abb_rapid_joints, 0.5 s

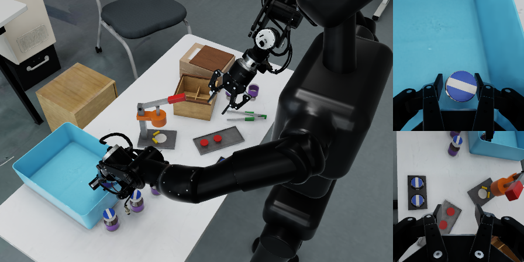R joints 120 -28 -31 121 98 -23 12, 313 -25 223, 34 44 -83, 94 -12 33, 56. L joints -57 18 -35 -31 -69 39 10, 555 286 47, 52 -19 -83, -20 -98 9, 51. Camera -55 756 1068, 33 -58 -75, -86 -50 1
T_ROB_R: MoveAbsJ [120.0,-27.9,-30.9,120.7,98.2,-22.8,12.4], vmax, fine, tool0;
T_ROB_R: g_MoveTo 55.9;
T_ROB_L: MoveAbsJ [-56.9,18.4,-34.7,-31.4,-68.5,38.6,9.5], vmax, fine, tool0;
T_ROB_L: g_MoveTo 51.0;

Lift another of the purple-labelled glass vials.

T_ROB_R: g_MoveTo 56.2;
T_ROB_L: MoveAbsJ [-51.6,44.3,-32.5,-78.6,-98.5,41.1,-19.9], vmax, fine, tool0;
T_ROB_L: g_MoveTo 62.4;
